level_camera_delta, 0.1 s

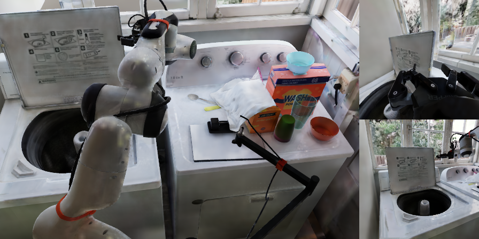R -225 665 1149, -82 15 56, 58 17 80, 79. Camera 973, 0 71 70, 100 -1 0

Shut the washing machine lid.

R497501502500500500501
